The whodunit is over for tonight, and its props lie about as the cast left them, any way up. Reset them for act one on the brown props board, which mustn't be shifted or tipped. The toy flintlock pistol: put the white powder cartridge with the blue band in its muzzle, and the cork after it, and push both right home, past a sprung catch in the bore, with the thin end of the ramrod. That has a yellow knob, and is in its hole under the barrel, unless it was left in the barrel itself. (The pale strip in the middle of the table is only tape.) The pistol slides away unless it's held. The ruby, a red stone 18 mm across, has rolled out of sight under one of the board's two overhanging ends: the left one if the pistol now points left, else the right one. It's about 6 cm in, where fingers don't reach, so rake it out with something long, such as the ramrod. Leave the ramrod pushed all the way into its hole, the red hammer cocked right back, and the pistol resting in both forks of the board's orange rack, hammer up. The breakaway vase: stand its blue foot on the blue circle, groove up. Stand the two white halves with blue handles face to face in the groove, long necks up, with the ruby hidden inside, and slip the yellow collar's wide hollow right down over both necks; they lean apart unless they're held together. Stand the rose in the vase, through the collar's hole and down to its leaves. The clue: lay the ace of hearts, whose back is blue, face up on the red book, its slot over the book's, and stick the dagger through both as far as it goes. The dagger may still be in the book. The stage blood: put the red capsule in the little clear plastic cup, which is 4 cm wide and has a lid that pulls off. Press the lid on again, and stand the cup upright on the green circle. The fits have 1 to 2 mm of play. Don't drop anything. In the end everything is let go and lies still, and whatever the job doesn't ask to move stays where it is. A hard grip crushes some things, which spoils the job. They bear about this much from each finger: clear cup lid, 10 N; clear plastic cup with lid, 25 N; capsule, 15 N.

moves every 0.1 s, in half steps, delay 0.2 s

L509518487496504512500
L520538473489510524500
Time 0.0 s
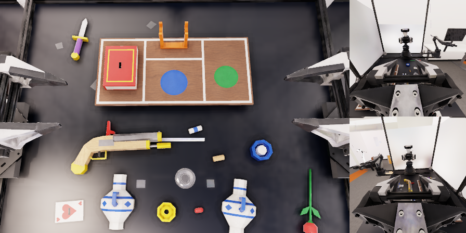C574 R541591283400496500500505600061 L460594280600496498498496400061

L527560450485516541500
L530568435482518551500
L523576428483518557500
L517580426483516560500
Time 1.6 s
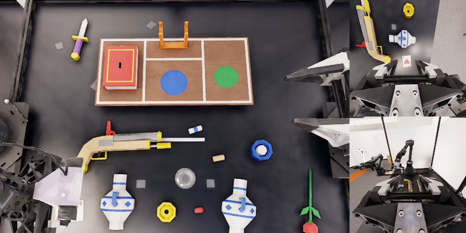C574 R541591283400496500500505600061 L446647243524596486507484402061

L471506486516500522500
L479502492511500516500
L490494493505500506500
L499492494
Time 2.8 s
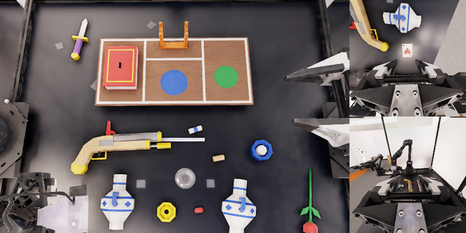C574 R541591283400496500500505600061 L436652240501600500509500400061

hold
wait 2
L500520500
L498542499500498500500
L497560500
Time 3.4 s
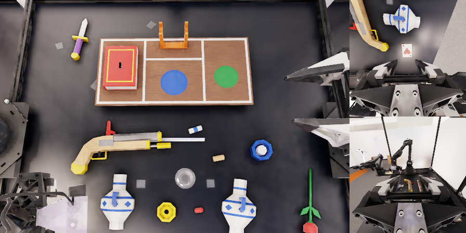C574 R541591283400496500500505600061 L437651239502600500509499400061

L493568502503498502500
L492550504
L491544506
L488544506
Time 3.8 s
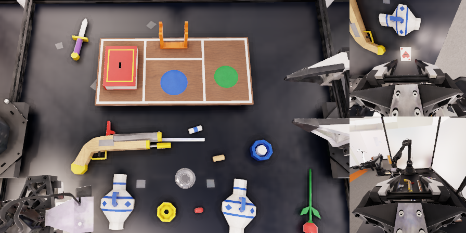C574 R541591283400496500500505600061 L438659238504600499511498401061

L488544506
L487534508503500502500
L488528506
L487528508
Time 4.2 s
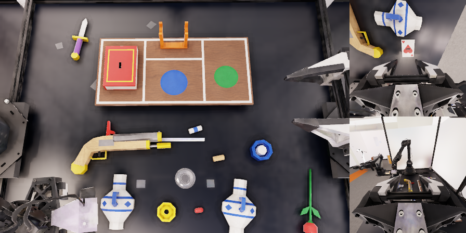C574 R541591283400496500500505600061 L438664238504600499511498401061

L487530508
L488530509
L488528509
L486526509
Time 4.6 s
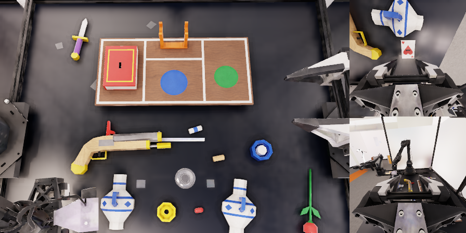C574 R541591283400496500500505600061 L438667238505600499511498401061

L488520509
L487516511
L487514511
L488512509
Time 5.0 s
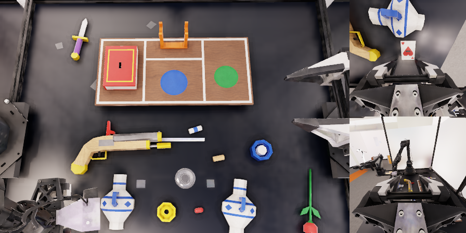C574 R541591283400496500500505600061 L439669238505600499511498401061

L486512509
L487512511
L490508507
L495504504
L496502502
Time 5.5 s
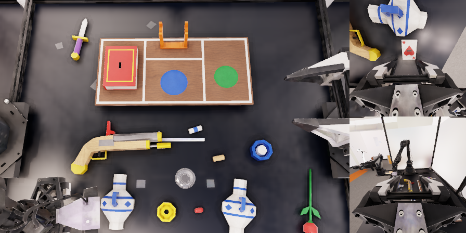C574 R541591283400496500500505600061 L437670239503600500511500401061

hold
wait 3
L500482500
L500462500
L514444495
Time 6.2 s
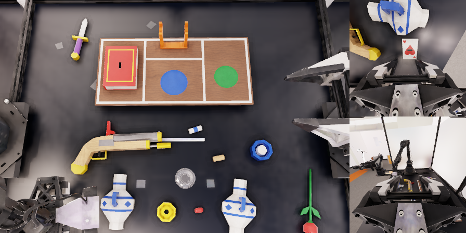C574 R541591283400496500500505600061 L437671239503600501511500401061

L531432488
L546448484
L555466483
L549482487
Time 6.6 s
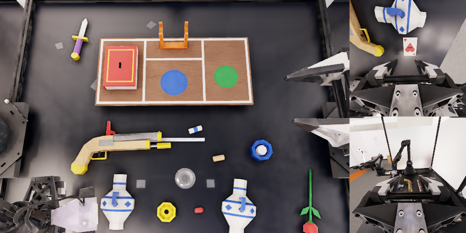C574 R541591283400496500500505600061 L437664239501600502511502401061

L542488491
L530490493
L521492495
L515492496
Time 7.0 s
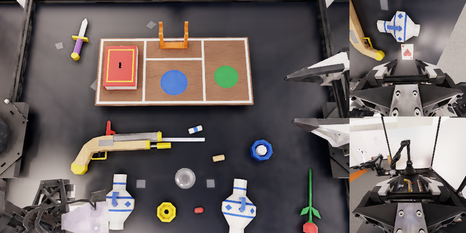C574 R541591283400496500500505600061 L443661237502600501511501401061

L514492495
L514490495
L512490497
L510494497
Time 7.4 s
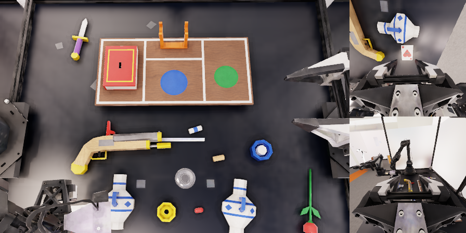C574 R541591283400496500500505600061 L444661237502600501511501401061

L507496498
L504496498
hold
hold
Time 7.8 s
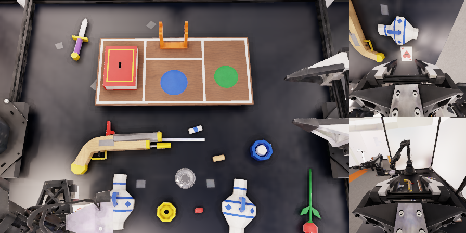C574 R541591283400496500500505600061 L445660237502600501511500401061

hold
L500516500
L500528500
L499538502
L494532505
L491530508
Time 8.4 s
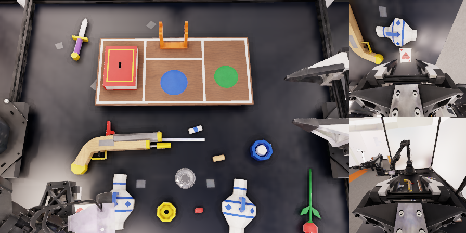C574 R541591283400496500500505600061 L447662236504600499511499401061

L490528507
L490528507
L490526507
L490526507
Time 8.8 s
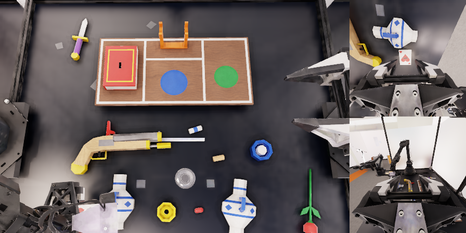C574 R541591283400496500500505600061 L447666236504600499511499401061

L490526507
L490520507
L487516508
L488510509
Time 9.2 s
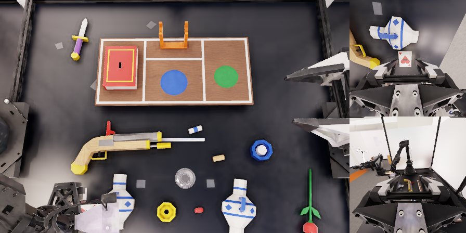C574 R541591283400496500500505600061 L447669236504600499511499401061

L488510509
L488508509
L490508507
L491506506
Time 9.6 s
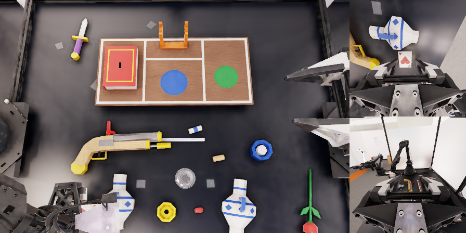C574 R541591283400496500500505600061 L447670236504600499511499401061

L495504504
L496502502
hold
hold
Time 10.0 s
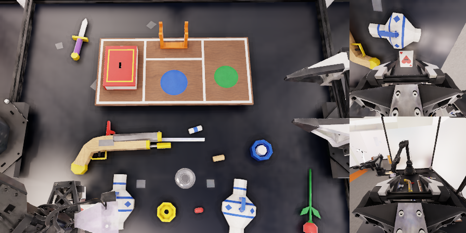C574 R541591283400496500500505600061 L446670237503600500511500401061

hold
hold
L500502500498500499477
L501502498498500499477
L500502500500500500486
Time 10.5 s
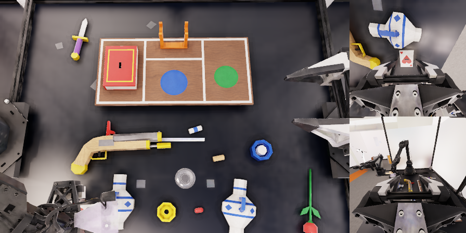C574 R541591283400496500500505600061 L446671237503600500511500401056

L498502499500500500494
hold
hold
hold
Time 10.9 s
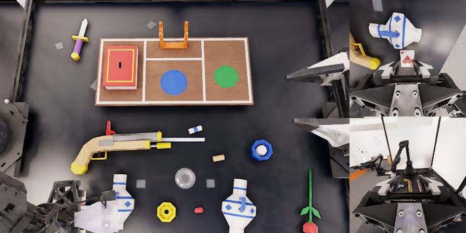C574 R541591283400496500500505600061 L446671237503600500511500401039

hold
L500478500500500500518
L500456500500500500518
L500460500500500500511
L508470493
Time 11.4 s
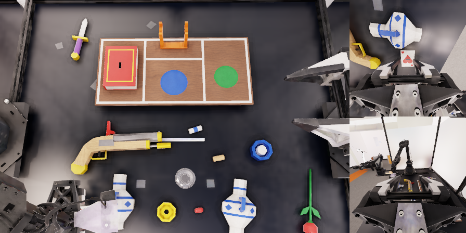C574 R541591283400496500500505600061 L445670238502600501511501401050

L510482493
L512484491496500495500
L512484491496500495500
L512484491496500495500
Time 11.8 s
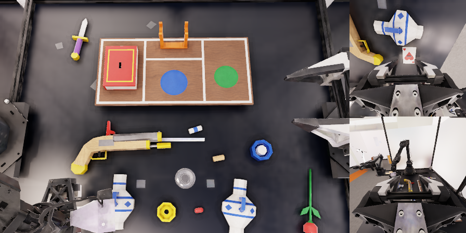C574 R541591283400496500500505600061 L444668238501600502511502401056

L510488493
L506492495
L501496498
hold
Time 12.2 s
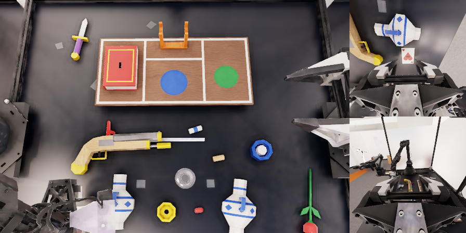C574 R541591283400496500500505600061 L445666238503600500511500401056

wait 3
L501508496
L502514494
L503516492499502502500
L501520496
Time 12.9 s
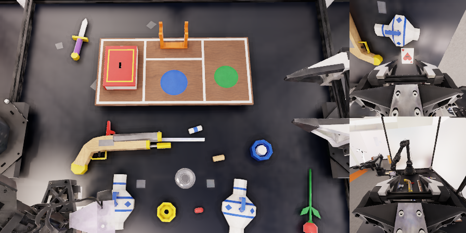C574 R541591283400496500500505600061 L446666237504600500511499401056

L501522498
L500524500
L498526503
L496522505
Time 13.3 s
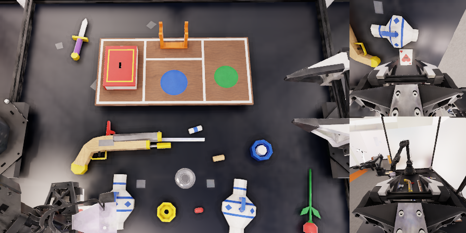C574 R541591283400496500500505600061 L446668236504600499511498401056

L496516505
L492514507
L492512507
L492512507
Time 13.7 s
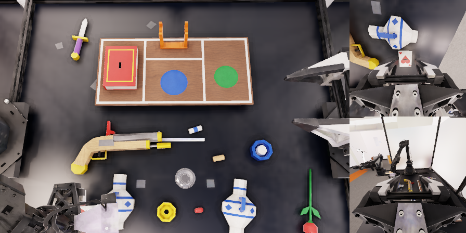C574 R541591283400496500500505600061 L447669235505600498511498401056

L492512507
L492510507
L495506504
L498504503
